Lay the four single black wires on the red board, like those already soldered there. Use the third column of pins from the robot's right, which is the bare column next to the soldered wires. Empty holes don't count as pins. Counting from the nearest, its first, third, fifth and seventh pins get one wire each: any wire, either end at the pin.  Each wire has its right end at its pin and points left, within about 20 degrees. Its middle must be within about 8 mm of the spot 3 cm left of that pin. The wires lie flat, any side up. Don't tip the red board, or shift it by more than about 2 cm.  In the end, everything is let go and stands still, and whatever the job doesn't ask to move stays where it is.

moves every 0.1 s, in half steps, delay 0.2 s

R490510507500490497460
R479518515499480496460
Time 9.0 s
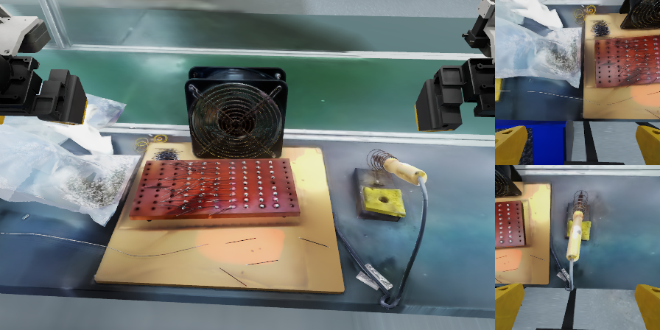C545 R569570336502589545600499499094 L435570341503590544600499496094

R457520519508460487465
R438518521515444479483
R425526516517430475492
R421530514519424471500
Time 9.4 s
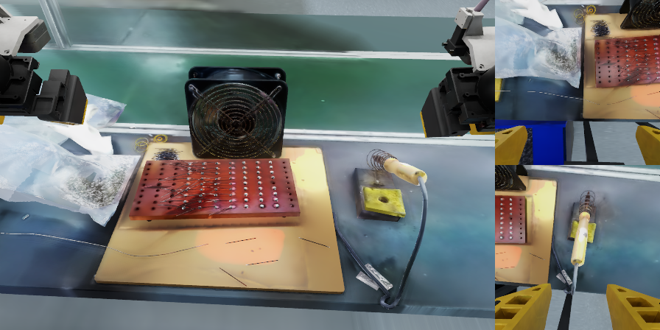C545 R565574339499589545599496510042 L435570341503590544600499496094

R418538511519422471500
R415544506517422470500
R413572507509420471500
R413598510499420471500
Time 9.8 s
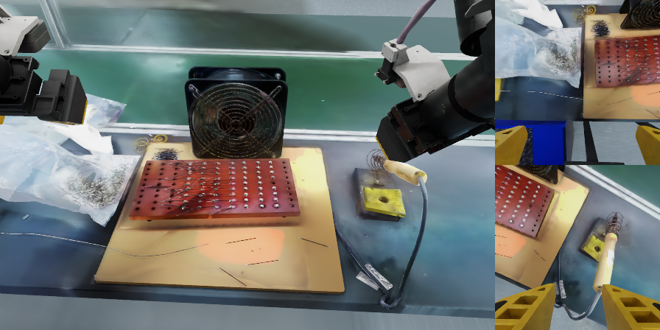C545 R552582342491586550587482546038 L435570341503590544600499496094

R418632506486422471500
R418656501477424472500
R438684486459438475500
R458698477446450478500
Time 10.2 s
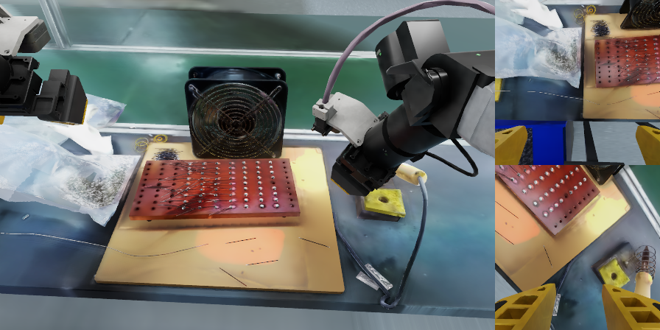C545 R538601343484589542558475577038 L435570341503590544600499496094

R480640483459470485500
R493570490480484493500
R494510505500492500500
R494496509506494501500
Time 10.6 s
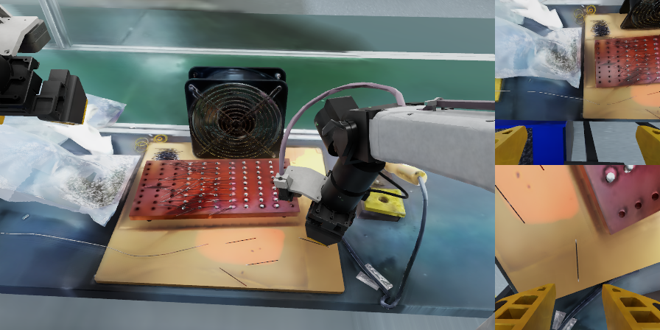C545 R533630337488599511537494593038 L435570341503590544600499496094

R493496508504494502500
R493496508504496502500
R493496508
R495496506
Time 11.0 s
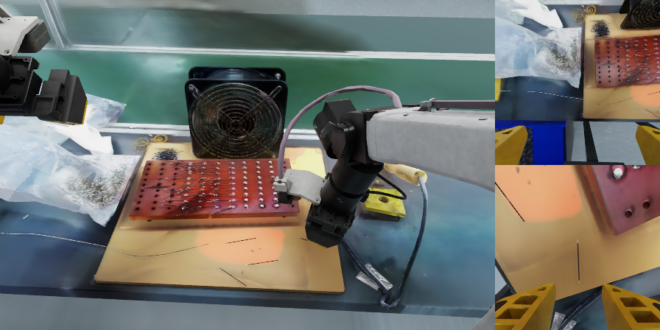C545 R533631337488599510536495593038 L435570341503590544600499496094

R495496504
R495498504
R495498504
R496498501
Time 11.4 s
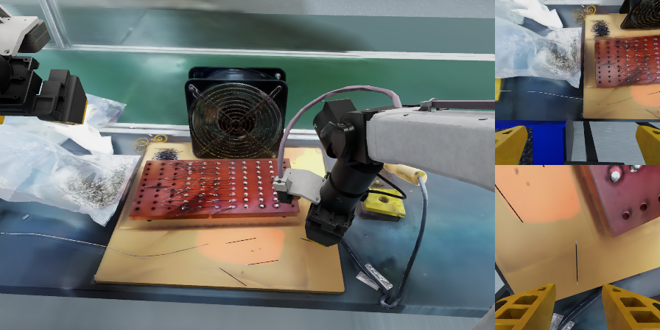C545 R532631338488599511535494594038 L435570341503590544600499496094

R496498501
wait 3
R493508510497498500491
R489520518495496496491
R493548508489496496500
R500568493488498494500
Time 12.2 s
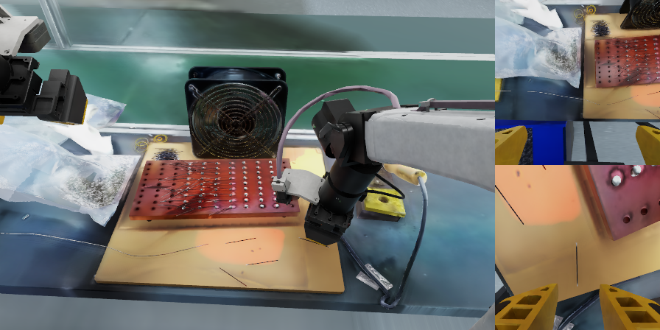C545 R532631338488599510534494594032 L435570341503590544600499496094

R505560486491500494500
R507554480488500494500
R509536486492500496500
R511528492495502496500
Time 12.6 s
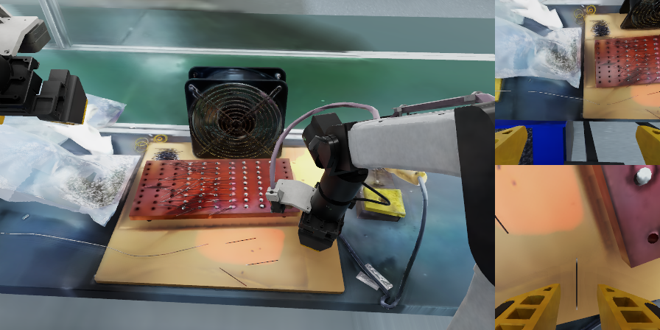C545 R530640339489599507532497595030 L435570341503590544600499496094

R511520492495502496500
R511516492495502496500
R510514490495502496500
R510512490495502496500
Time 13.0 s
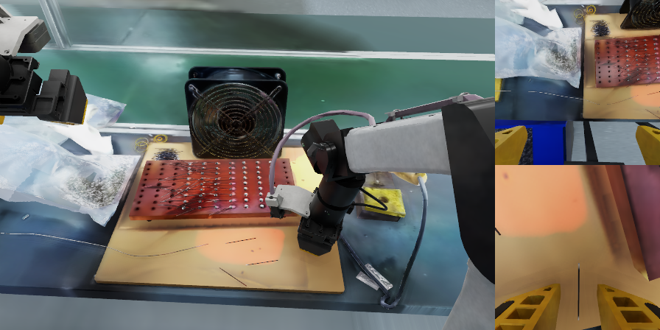C545 R530642338489599506532498595030 L435570341503590544600499496094

R511512492495502496500
R511512492495502496500
R508512491495502496500
R505508494
R506506495
R506506495
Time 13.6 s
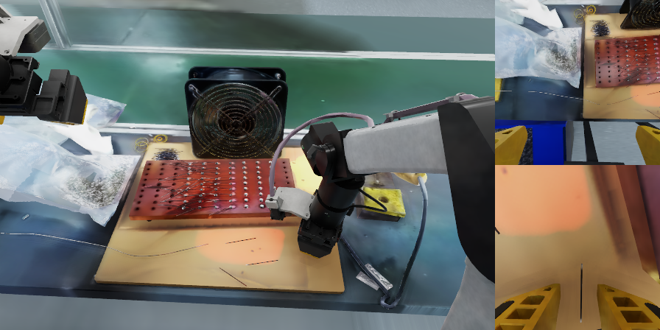C545 R530643338489599505532499595030 L435570341503590544600499496094

R505506496
R505506496
R505506496
R505506496
R505506496
R505506496
R505506496
R505506496
R507514492495500496500
R507522490492500496500
R506522488492500496470
R506524488491500494470
R508524487491500494491
R509524486491500494500
R510524487491500494500
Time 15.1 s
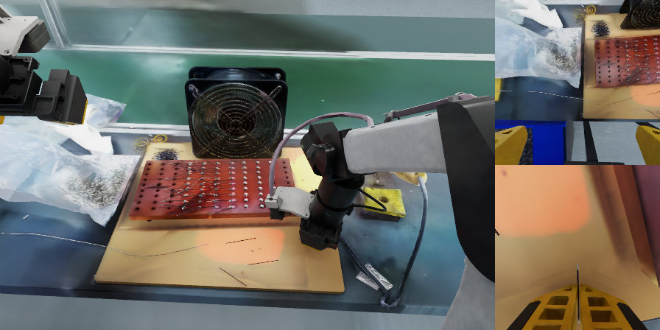C545 R530643338489599505532499595000 L435570341503590544600499496094

R509524486491500494500
R504470505512500499500
R500416520531500505500
R499390526540502507500
R498376534546502508500
R482390550535496507500
R465400571527492503500
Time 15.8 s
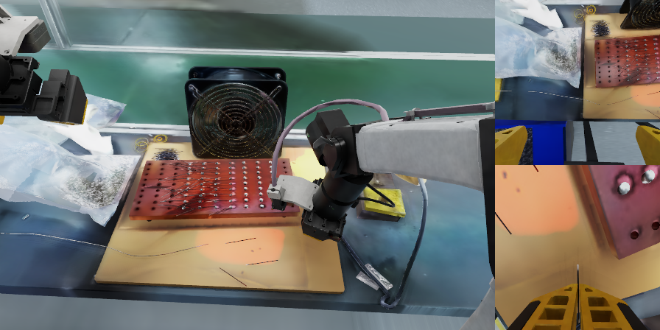C545 R530633341486598517532488594000 L435570341503590544600499496094

R436408602520484500500
R414424619512478496500
R399456612504472492500
R395474603504472489500
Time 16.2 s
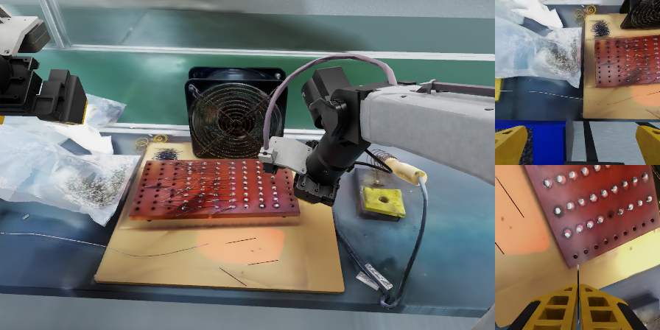C545 R523620353483595527528478593000 L435570341503590544600499496094

R389478589504470489500
R388478580507470490500
R394480566510472493500
R402484553510474493500
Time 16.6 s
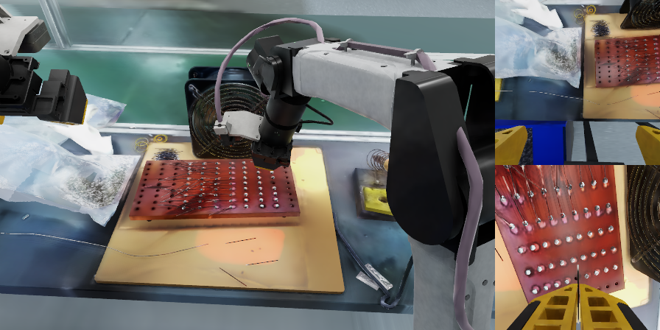C545 R506618368484596522511480597000 L435570341503590544600499496094

R430502530505480494500
R451518518502484493500
R483550500494490489500
R498572494490494487500
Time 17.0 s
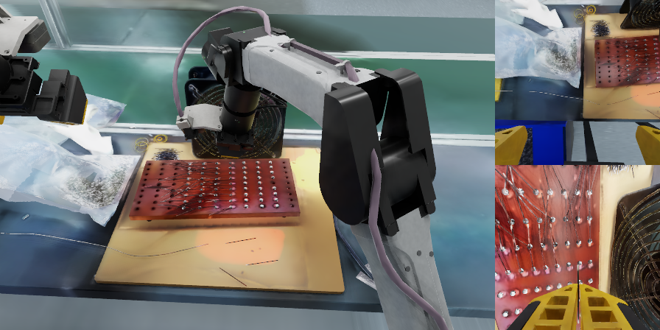C545 R491620375484597520497479598000 L435570341503590544600499496094

R501564494493498490500
R500552497495498494500
R500530500
R502516503500500497500
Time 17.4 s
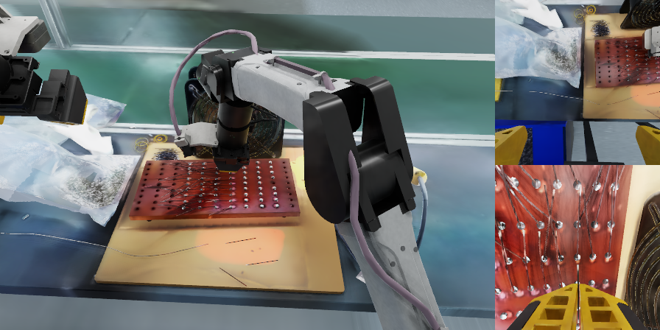C545 R490630374488598514494485599000 L435570341503590544600499496094

R502508503
R502506503
R502506503
R502506503
